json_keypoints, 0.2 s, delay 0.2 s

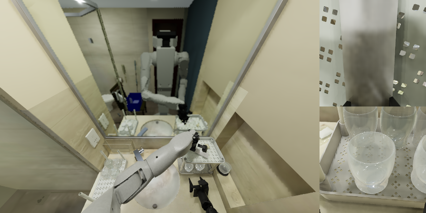R 355 -209 111, 91 8 -40, 9 -100 -1, 84. L 523 -191 272, 12 -20 -97, -86 47 -20, 30. Base. Camera 153 61 983, 79 1 -61, 0 -100 0
{"right": {"points": [245.6, -218.3, 158.7, 350.8, -156.6, 111.5, 359.8, -260.5, 110.9]}, "left": {"points": [508.3, -166.8, 388.4, 501.3, -178.9, 266.7, 544.0, -202.4, 276.7]}, "base": [0.0, 0.0, 0.000]}

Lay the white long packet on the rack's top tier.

{"right": {"points": [245.6, -218.4, 158.6, 350.8, -156.4, 111.5, 359.9, -260.5, 110.7]}, "left": {"points": [510.6, -167.4, 380.4, 507.6, -180.8, 259.4, 543.0, -200.2, 267.8]}}
